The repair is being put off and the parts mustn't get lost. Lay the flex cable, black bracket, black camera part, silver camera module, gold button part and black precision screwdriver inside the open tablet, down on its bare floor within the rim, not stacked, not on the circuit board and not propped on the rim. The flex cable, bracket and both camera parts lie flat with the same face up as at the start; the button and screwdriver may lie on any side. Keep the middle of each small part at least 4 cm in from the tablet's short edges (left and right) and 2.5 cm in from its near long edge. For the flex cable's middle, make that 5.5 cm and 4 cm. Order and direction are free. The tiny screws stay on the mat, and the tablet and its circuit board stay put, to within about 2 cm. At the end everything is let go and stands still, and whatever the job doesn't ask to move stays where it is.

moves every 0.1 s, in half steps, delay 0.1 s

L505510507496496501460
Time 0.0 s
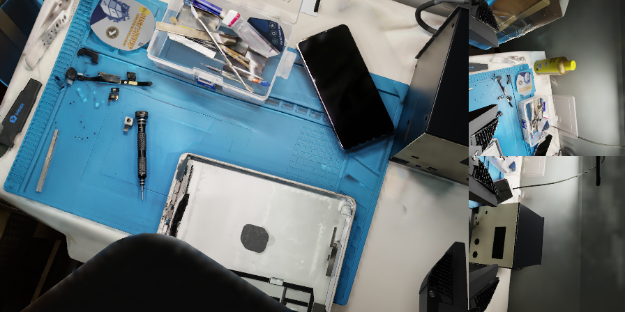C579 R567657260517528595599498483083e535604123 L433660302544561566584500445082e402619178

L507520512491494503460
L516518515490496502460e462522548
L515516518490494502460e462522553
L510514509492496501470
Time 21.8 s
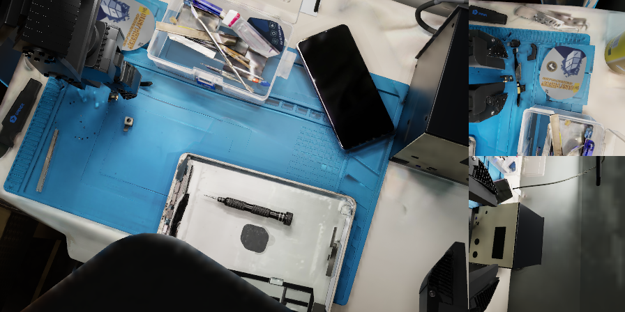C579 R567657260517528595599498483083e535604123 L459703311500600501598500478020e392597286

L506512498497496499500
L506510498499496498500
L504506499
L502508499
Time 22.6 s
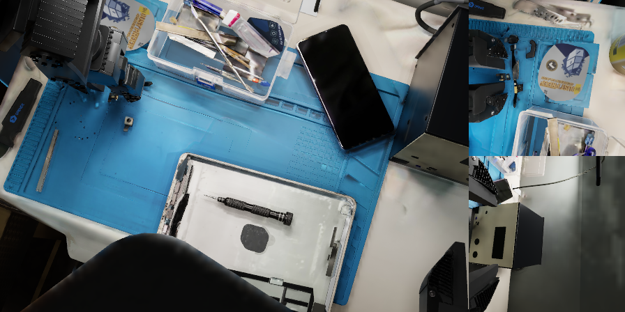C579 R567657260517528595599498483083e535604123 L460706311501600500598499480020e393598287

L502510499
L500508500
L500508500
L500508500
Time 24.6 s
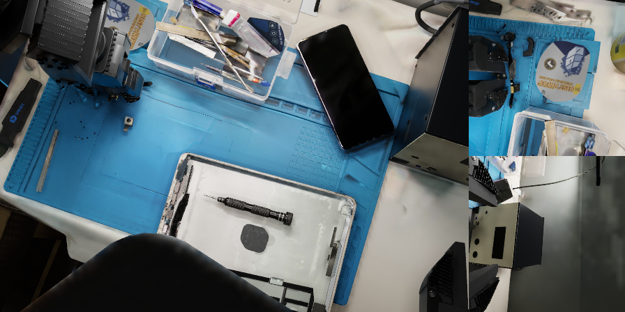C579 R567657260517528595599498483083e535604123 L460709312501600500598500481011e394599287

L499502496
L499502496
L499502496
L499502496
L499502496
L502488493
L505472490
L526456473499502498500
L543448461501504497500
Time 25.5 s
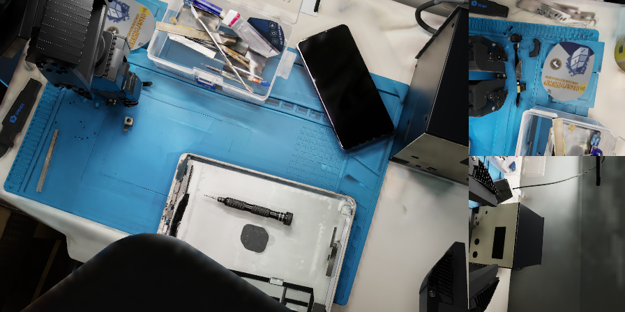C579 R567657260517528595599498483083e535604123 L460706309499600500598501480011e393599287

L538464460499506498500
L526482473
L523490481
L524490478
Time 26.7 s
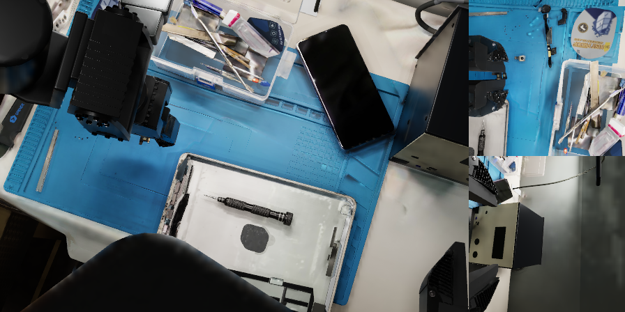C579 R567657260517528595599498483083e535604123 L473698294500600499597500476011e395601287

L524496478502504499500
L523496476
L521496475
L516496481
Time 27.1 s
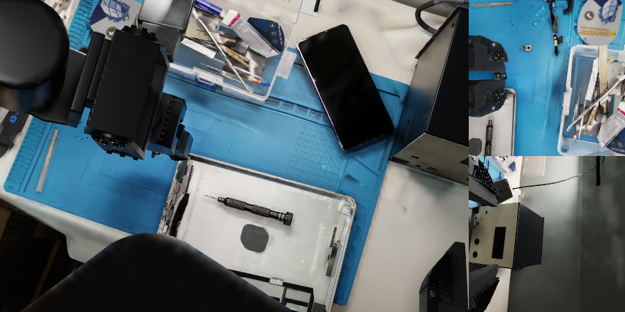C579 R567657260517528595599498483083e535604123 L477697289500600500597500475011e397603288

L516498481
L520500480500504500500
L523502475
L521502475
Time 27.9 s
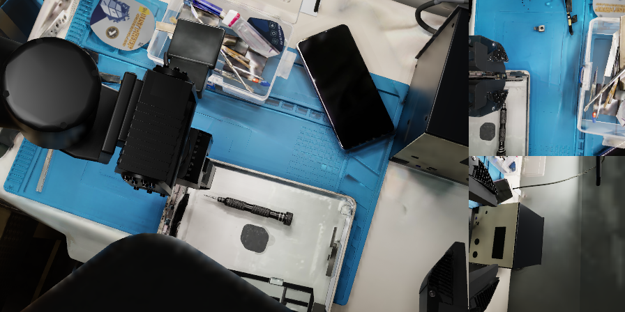C579 R567657260517528595599498483083e535604123 L484698281500600500596500473011e403606291

L519504478
L521506475
L521506475
L519504478499502498500e523502511
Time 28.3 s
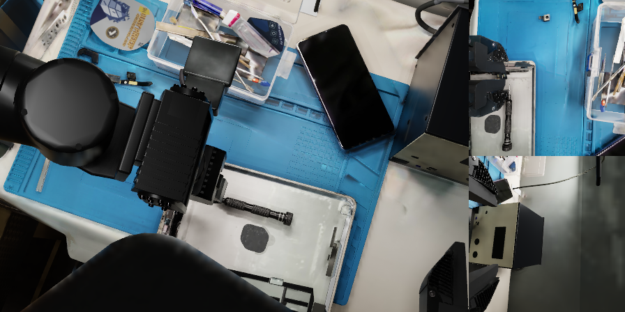C579 R567657260517528595599498483083e535604123 L488699276500600500596500471011e407608292

L515502482e522494513
L512504487
L514506486500504500500
L514508486
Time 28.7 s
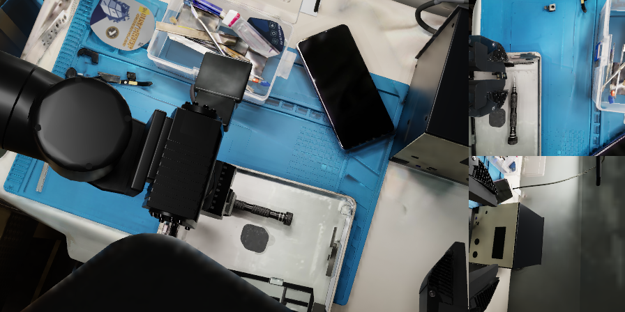C579 R567657260517528595599498483083e535604123 L490700273501600500595499470011e411609293

L511508489
L509508490
L508506493e519494512
L509506495e520490514
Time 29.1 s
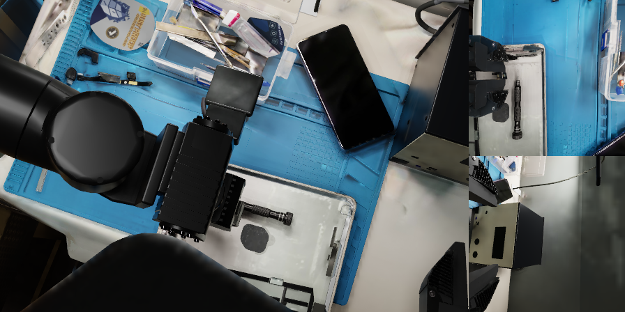C579 R567657260517528595599498483083e535604123 L492702270501600499595499469011e413611293

L506502500
L506504498
L504506499
L506508498
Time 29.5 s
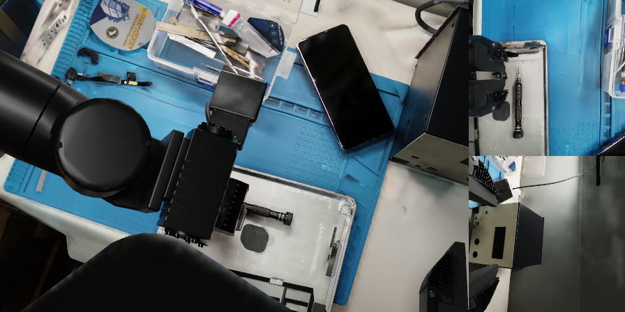C579 R567657260517528595599498483083e535604123 L493703269500600500595500469011e416610295

L506508498e516492509
L506508498500502500500e517490511
L504506500
L506506498
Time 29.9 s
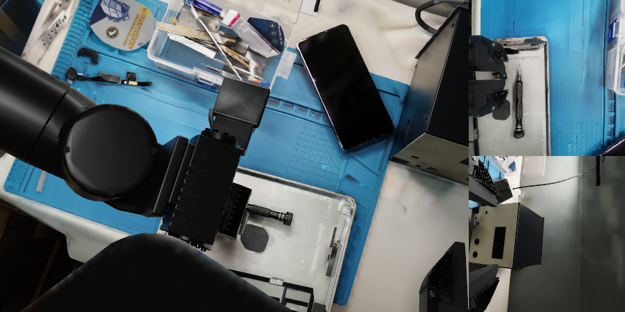C579 R567657260517528595599498483083e535604123 L494705268500600500595500469011e418609296

L506504498
L504506500
L503510501
L503510501e511494507
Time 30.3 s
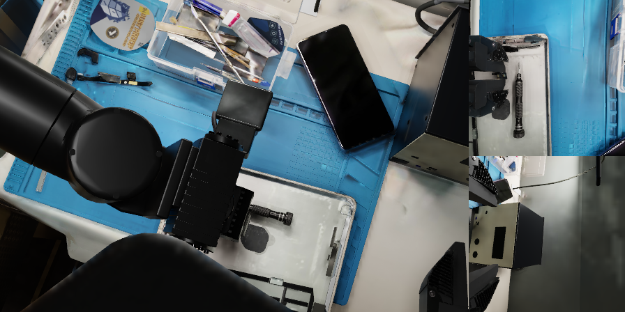C579 R567657260517528595599498483083e535604123 L494706268500600500595500468011e419610296

L503506501e512490508
L502502506502500499514
L501502504502500499509
L503500503500500500506
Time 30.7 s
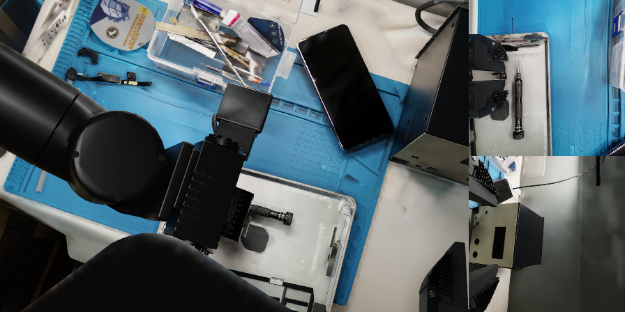C579 R567657260517528595599498483083e535604123 L494707267500600500595500468016e420609296

hold
hold
hold
hold
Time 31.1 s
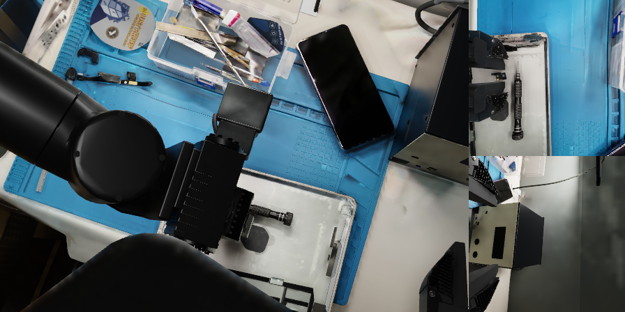C579 R567657260517528595599498483083e535604123 L494707268500600500595500468019e420608297

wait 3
L497484503
L494470507
L476456526502496499500
L459450545502492499500
L463466544500492500500
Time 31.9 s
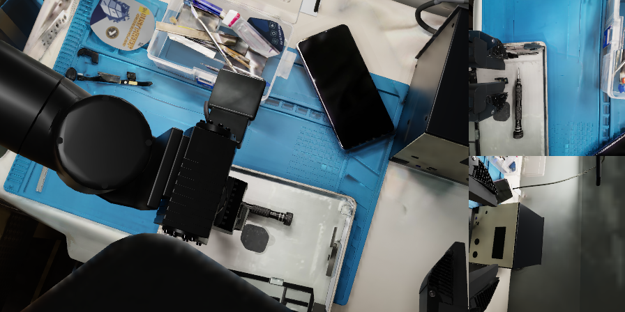C579 R567657260517528595599498483083e535604123 L491701271500600500595500470019e416605297

L477484530
L480494520
L479494523500496500500
L479494523
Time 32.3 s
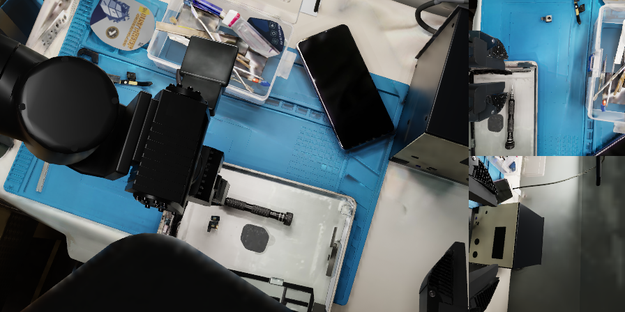C579 R567657260517528595599498483083e535604123 L486698277501600499596499472019e409600296

L479494523
L479494525502496499500
L485496516
L486498514
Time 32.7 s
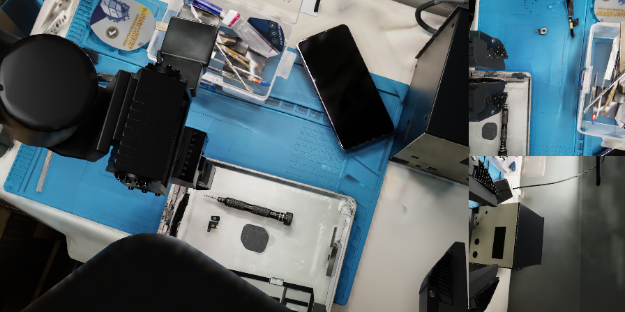C579 R567657260517528595599498483083e535604123 L482697281501600500597499475019e404597294

L483500517500498500500
L477500525
L477500524
L479500523501496502500
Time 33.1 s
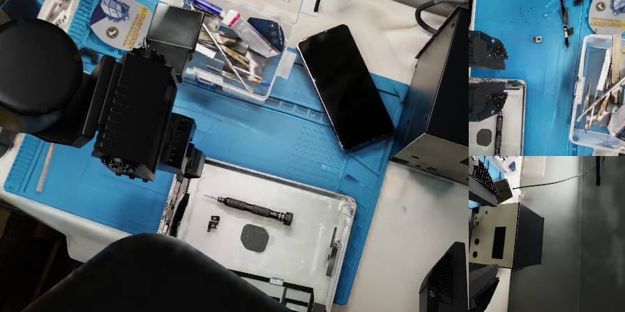C579 R567657260517528595599498483083e535604123 L479697285501600500597499475019e401596293

L476502522
L476502522500496500500
L484502514
L484502514
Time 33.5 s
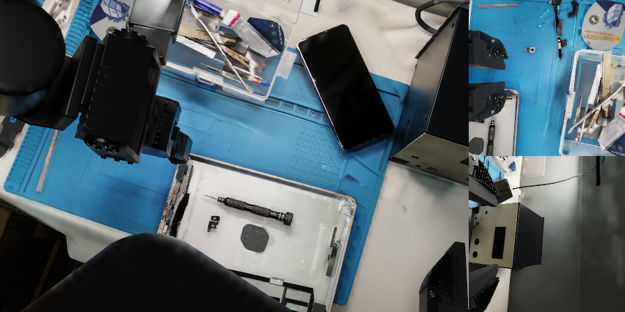C579 R567657260517528595599498483083e535604123 L476697289501600500597499478019e398594292

L483504517500498500500
L477504524
L478504521501496502500
L479504518
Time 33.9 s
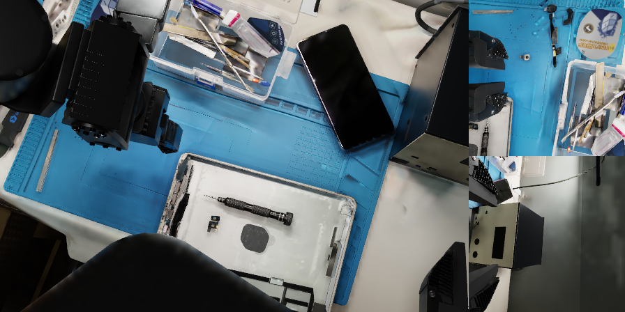C579 R567657260517528595599498483083e535604123 L472697293501600500598499479019e396593291

L482504515
L484504514498498501500
L489502511
L490504508
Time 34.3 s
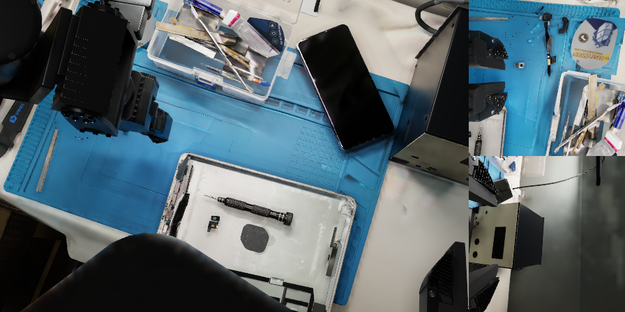C579 R567657260517528595599498483083e535604123 L469698296501600500598499480019e395592290

L488504509500498500500
L487506511
L489506511
L490504508
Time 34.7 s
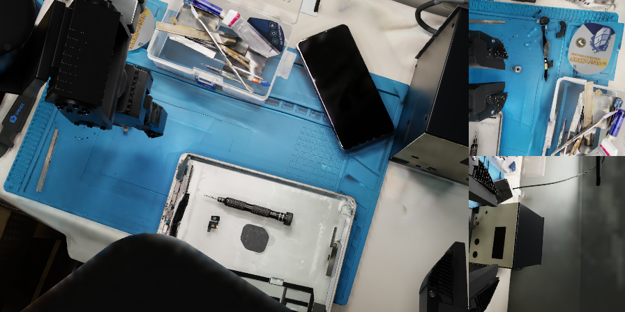C579 R567657260517528595599498483083e535604123 L468699297501600499598499481019e394592289

L490504508500498500500e491506493
L490504508e491506493
L490504508
L490504508
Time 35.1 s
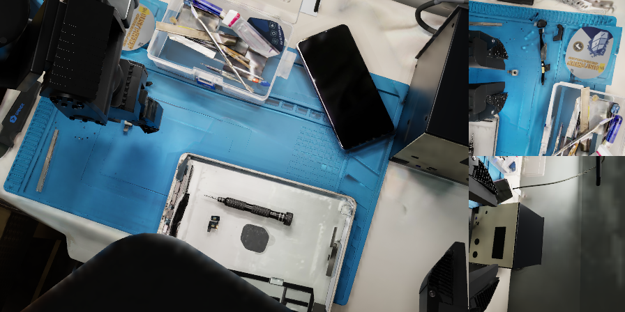C579 R567657260517528595599498483083e535604123 L466700299501600499598499482019e393593289

L492504507503498501500
L491506505
L493508503
L494508502
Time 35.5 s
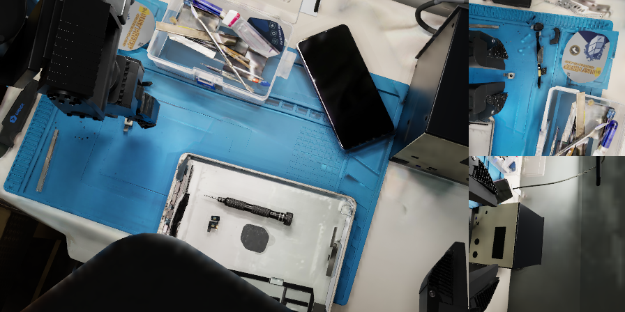C579 R567657260517528595599498483083e535604123 L465701301501600500598499483019e393593288

L493508503
L494510502
L494508500
L497504499
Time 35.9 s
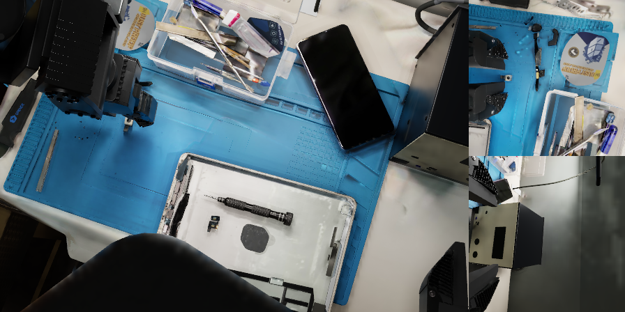C579 R567657260517528595599498483083e535604123 L465702302501600501599499483019e393593288

hold
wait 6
L502504499
L504508499500502500500
L504510499
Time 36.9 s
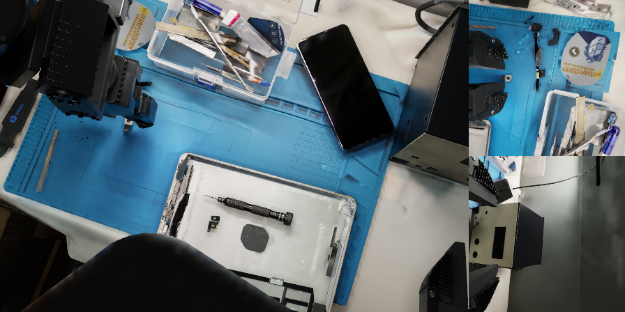C579 R567657260517528595599498483083e535604123 L465703301500600500598500482019e393594288

L504510499500504500500
L504510499
L502506499
L500506500
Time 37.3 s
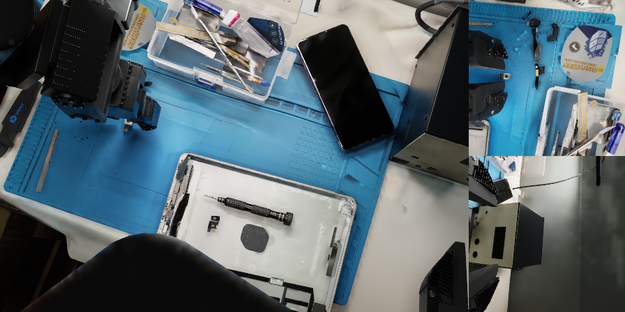C579 R567657260517528595599498483083e535604123 L465705301500600500598500480019e395594289

L501508502
L501510502
L500510500
L500510500
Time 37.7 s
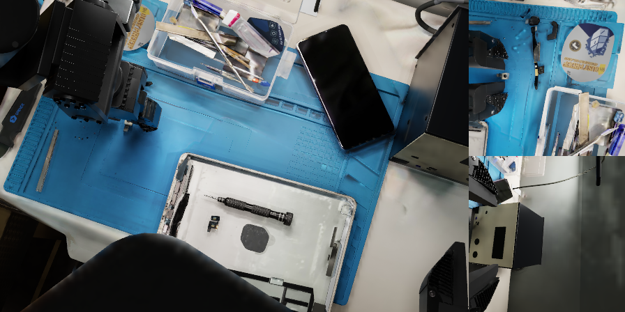C579 R567657260517528595599498483083e535604123 L465706301500600500598500480019e395595290

L500508500
L501508502
L501510502
L500508500
